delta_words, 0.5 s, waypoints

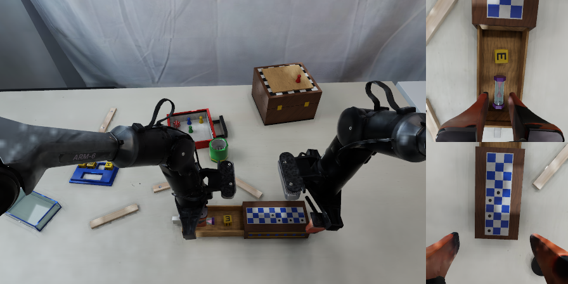R 174 510 293, -18 98 0, 0 0 100, 89. L -41 552 297, 16 99 -1, 0 -1 -100, 25. Camera 592, -2 73 68, 100 3 0

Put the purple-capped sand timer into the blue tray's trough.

R right 0 tipaway 0 open 1 L right 2 down 19 near 1 tipright 1 close 1
